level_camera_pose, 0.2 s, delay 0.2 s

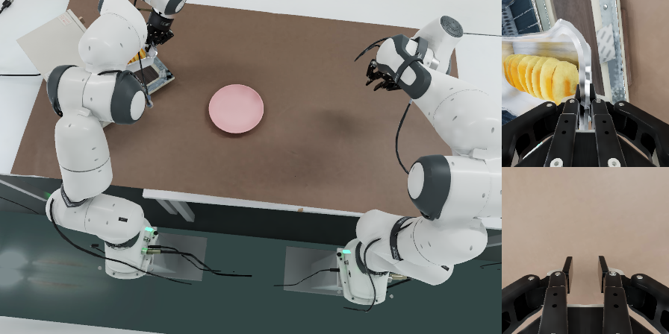R 429 1026 650, -23 97 13, 84 26 -47, 30. L -347 1047 807, -49 84 -24, 75 54 37, 11. Camera 1166, 1 95 32, 100 -1 0
R607756413477597513584526453030 L413762452451584476575554537011

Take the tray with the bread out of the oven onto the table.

R607756412477597513584526453030 L417761451449584480578555530011
